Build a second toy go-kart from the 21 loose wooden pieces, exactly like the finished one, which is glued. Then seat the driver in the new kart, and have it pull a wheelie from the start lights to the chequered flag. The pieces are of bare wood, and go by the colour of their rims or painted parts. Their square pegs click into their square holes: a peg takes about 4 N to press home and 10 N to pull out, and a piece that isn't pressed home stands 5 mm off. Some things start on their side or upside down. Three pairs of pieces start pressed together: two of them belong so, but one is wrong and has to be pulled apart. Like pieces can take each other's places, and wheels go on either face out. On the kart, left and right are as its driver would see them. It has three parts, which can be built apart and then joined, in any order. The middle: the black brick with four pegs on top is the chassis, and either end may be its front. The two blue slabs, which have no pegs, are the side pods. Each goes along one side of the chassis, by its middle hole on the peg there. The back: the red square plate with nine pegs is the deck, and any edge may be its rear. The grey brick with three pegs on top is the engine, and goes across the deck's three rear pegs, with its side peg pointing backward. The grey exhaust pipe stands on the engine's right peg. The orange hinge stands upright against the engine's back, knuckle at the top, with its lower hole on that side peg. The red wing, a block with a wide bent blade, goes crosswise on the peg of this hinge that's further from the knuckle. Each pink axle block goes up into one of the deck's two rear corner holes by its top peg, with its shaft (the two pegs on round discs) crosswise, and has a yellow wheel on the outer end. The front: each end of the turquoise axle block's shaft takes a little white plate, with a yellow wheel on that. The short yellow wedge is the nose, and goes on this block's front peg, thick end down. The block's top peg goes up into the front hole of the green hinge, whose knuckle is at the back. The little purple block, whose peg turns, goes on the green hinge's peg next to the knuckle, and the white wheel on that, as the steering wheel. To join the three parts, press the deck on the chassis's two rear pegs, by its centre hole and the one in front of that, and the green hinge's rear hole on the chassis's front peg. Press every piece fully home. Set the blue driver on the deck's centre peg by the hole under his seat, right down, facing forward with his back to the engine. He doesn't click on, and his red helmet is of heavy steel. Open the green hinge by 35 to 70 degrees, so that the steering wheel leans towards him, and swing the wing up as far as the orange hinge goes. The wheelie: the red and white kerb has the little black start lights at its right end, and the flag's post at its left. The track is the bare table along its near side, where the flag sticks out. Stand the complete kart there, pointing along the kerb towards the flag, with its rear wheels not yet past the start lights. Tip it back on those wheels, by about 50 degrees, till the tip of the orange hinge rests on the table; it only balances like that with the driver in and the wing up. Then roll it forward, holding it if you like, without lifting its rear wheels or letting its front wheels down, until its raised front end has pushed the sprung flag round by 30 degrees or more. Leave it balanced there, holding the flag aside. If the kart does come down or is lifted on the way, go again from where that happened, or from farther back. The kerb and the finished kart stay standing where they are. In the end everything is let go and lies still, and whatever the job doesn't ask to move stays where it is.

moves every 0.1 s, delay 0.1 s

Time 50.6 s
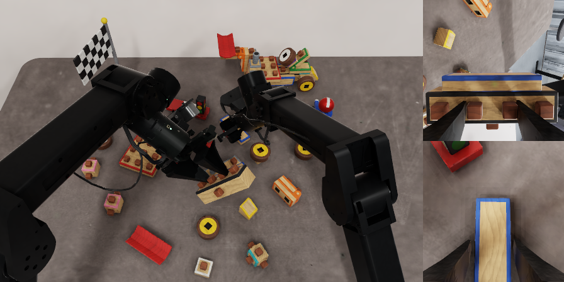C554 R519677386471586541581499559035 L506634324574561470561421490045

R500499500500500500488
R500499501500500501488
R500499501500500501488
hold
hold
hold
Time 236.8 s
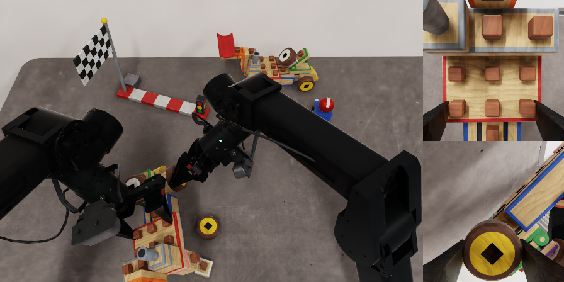C554 R485641327430564468480439423051 L477638302552583479415549483077

R499501499 L505497501501501497490
R498500498 L504497502501500497490
R498500498 L504497502501500497490
R499501498 L504497502501500497490
R499500498 L504497502
R499500499 L502498501500500499490
R500500500 L500500500
R500500500500500500519
R500500500500500500519
R501500501500500500512 L497501499499499503490
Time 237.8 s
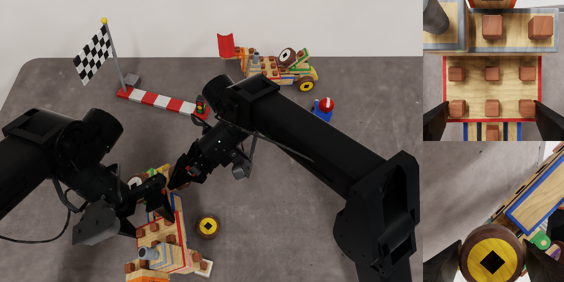C554 R484641326430564467480439424062 L479637302556580480417554486077

R503499504 L490506498497498508490
R503499504 L491506498498498507490
R504499504 L491507498498498507490
R504499504 L492507499499498507490
R503500504 L492506499499498506490
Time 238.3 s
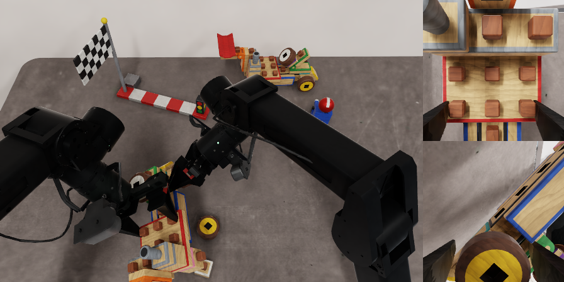C554 R484641326430563466481438424068 L480637302556580480417554486077

R503500504 L493504498498498505490
R509494505 L495503498498499503490
R514489506 L497502498
R522485510500501499500 L498501500
R527484512500502497500
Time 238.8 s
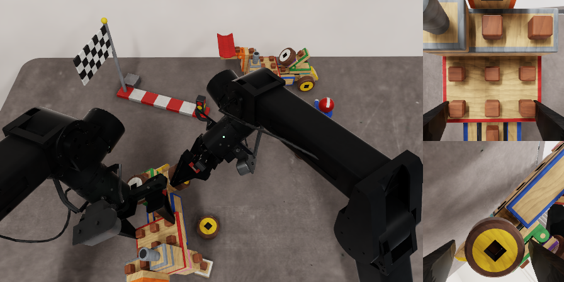C554 R487638328430564468480439423068 L478638302553582479415551485077

R538495523500506491500 L499499511496491497490
R547506531501510486500 L499496522493482494490
R552516535501512482500 L501492529492477491490
R551518535501513481500 L504489530491477488490
R551520532500514480500 L506491518494486490490
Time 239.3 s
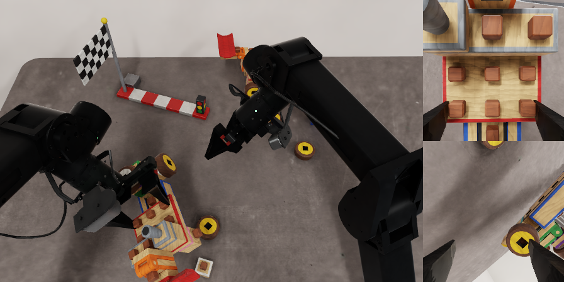C554 R506638344438576480460448425068 L476638309560579486423552462077

R552522530499515480500 L506493507497495494490
R555523527499516479500 L506495500499500496490
R556524525499516479500 L505495499499501496490
R557524522499516479500 L505495499500501496490
R557525519499516480500 L505495499500501496490
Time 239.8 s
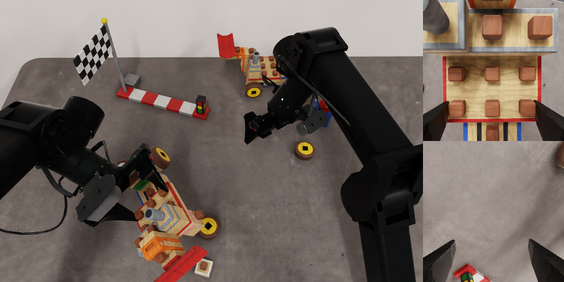C554 R531648359463593494429468437068 L476637313565576489429554454077

R558527515499516480500 L504496500
R558529514499516481500 L503497500
R555533511499514482500 L502498501
R553536509499513482500
R534531505499509488500
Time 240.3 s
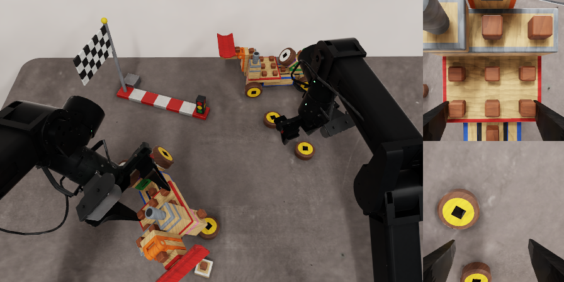C554 R555660366488599499412489455068 L477636312566574488431555454077

R516525503500505494500
R504513501
R501504501
hold
hold
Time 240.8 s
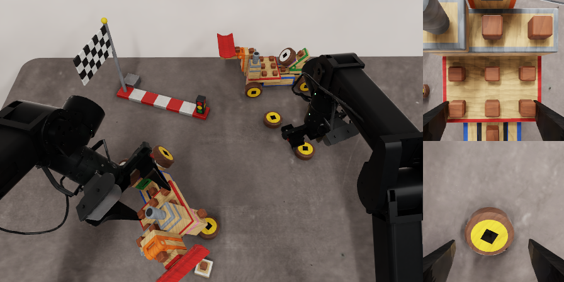C554 R563670368499600500408499462068 L477636313567574488431556454077

hold
R503504499
R504509498501500500500
R504507499
R502505502
R500505502
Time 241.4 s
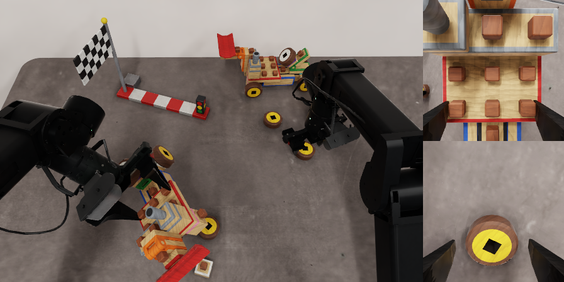C554 R564673367499600500407499462068 L477636313567574488431556454077

R500507500
R500507500
R500506500
R500507500
R500506499
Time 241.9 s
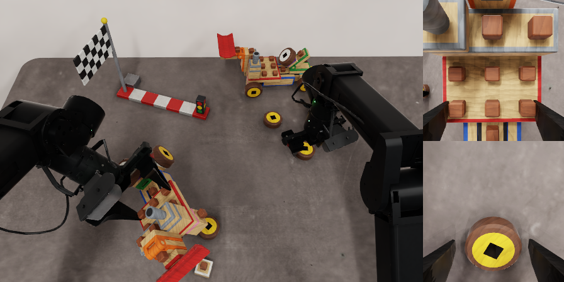C554 R565675368499600501407499462068 L477636313567574488431556454077

R500503500
R500502500499499500491
R500501500499499500491
R500502499499499500495
R500502498
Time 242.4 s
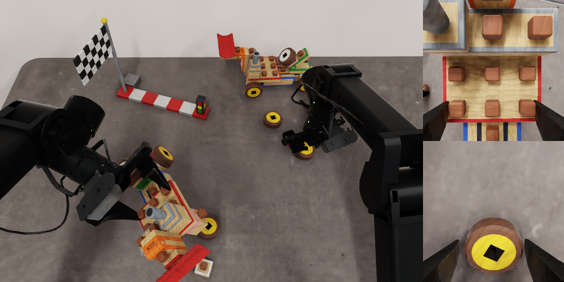C554 R565676368499600501407499462060 L477636313567574488431556454077

R500502499
hold
R500501499500500500478
R500500500500500500478
R500499500500500500488
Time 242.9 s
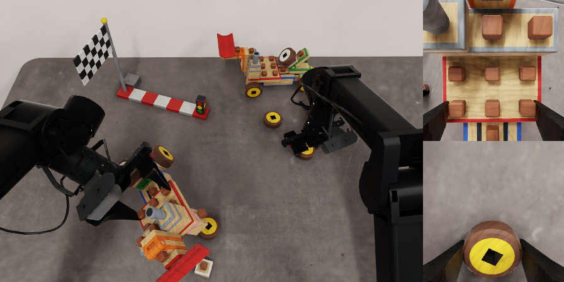C554 R565677367499600500408499462051 L477636313567574488431556454077

R500499500500500500488
R500499500500500500488
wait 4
R500492500
R500483500
R493480489499499502490
R485481477497497504490
R471483463495494509490
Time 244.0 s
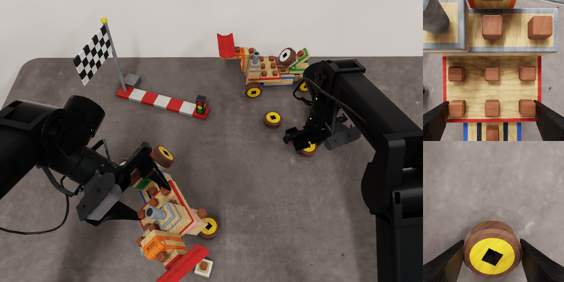C554 R564671365498600499408498461051 L477636313567574488431556454077

R462485454493491513490
R459481452493490516490
R459476452493490518490
R459471454492489519490
R459469455492489520490
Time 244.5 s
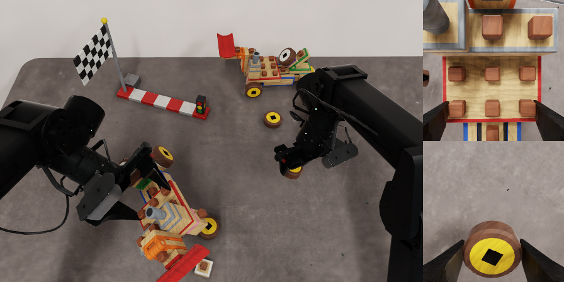C554 R548661343478596486418474450051 L477636313567574488431556454077

R458467455492489521490
R458464456493489521490
R457462459493490522490
R457461460493490523490
R456460464494490524490
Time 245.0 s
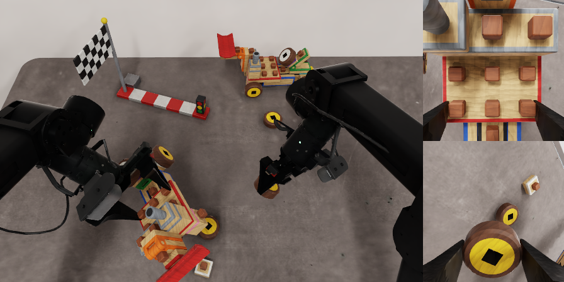C554 R529645323452582469441444442051 L477636313567574488431556454077

R454458467494491524490
R451461475495492523490
R449464482496493522490
R462483487497497514490
R477500490497500506490
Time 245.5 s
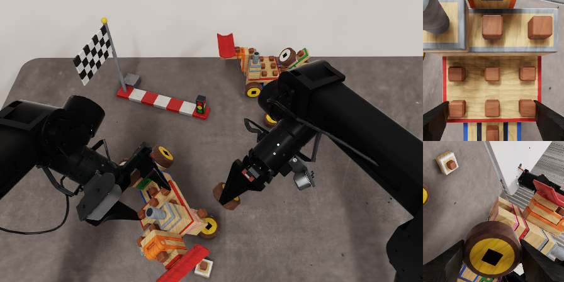C554 R507629311433559455473424441051 L477636313567574488431556454077

R490504496
R495499499
R498496499
R499496498
R499497498
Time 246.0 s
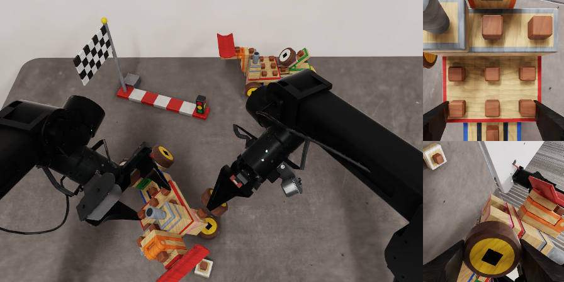C554 R503630309432557455474423441051 L477636313567574488431556454077

R499498499
hold
hold
R498501498
R495503497
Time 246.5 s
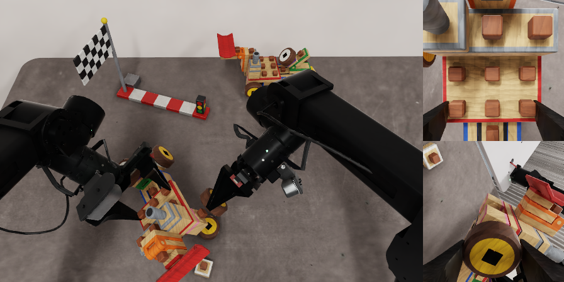C554 R503629309431556455474422443051 L477636313567574488431556454077

R494504497
R495503498501500501490
R497503499
R498501499
hold
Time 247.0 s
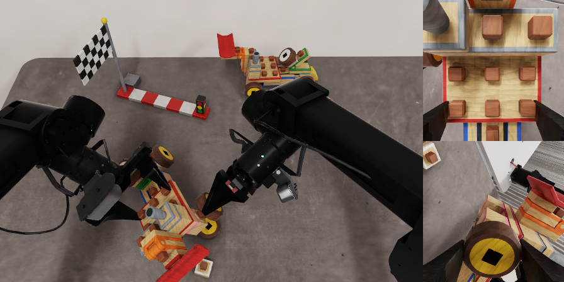C554 R501631307431556455475422442051 L477636313567574488431556454077

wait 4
R500501500
R499502499
R497503498
R497502499
R499501500
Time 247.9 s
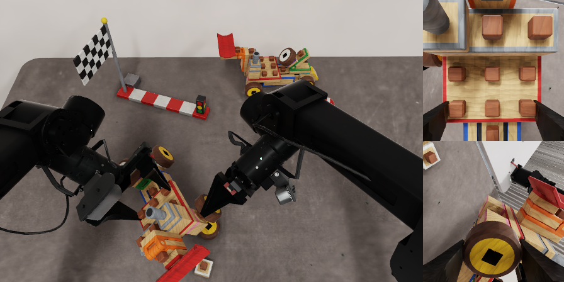C554 R500632307430556455475422442051 L477636313567574488431556454077

hold
hold
R498502499 L501499500
R496503497 L502497501500499498490
R497503498 L502498501
R496503497 L503496502500499497490
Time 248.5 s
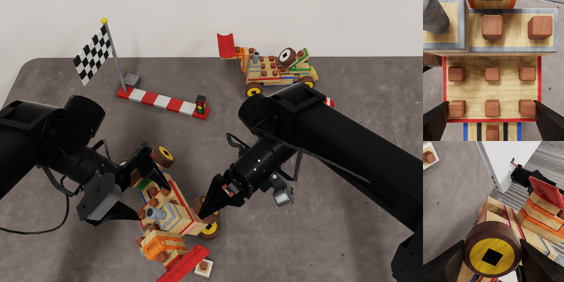C554 R500632306430556455475422442051 L477636313567574488431556454077

R495505496 L505495502501499496490
R495504496 L505495502501499496490
R496503497 L505494502501499496490
R497502498 L505494502501499496490
R498501497 L505494502501500496490
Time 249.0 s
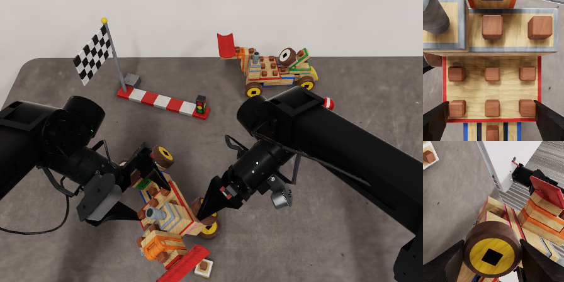C554 R499633306430556456475423442051 L477636313567574489431556454077

R498501498 L505495502500500496490
R498501498 L504495502500500496490
R498501498 L504495502500500496490
R499501498 L505495502500500497490
R499501498 L505495502500500497490
R499501498 L504495502500500497490
R499501498 L504495501501500497490
R499501498 L504495501501500497490
R499501498 L504495502501500497490
R499501498 L504495501501500497490
R499501498 L504495501501500497490
R499500498 L504495502501500497490
R499501498 L504495501501500497490
R499500499 L502497501500500498490
R500500500 L500500500500500500490
R500500500500500500519
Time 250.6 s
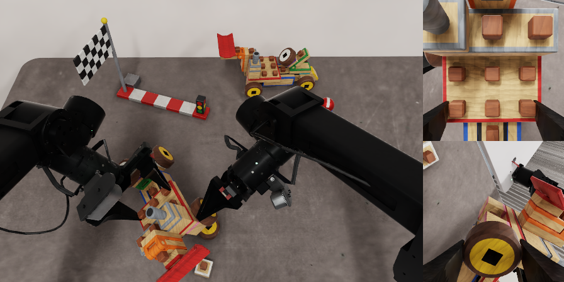C554 R499633306430556456475423442051 L477636313567574488431555454077

R500500499500500500519
R501500500500500500512 L498502499
L497503499
L497503500
L497503500
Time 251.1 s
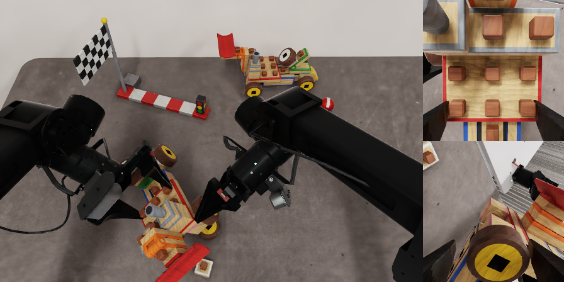C554 R499633306431556455475423442068 L478635313568572489432557454077

L497503499
L498503499
L498503500
L497503500
L497503500
L497502500
L497502500
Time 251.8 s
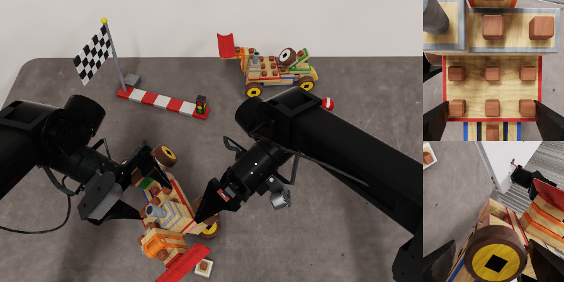C554 R499633305430556455475422442068 L478635313568572489432557454077

R506496505 L485502499499497503490
R512492508 L473502497497493505490
R522487514505499497500 L459502494495490507490
R528485517510497494500 L452502491493489508490
R522503517521491486500 L449502490492488508490
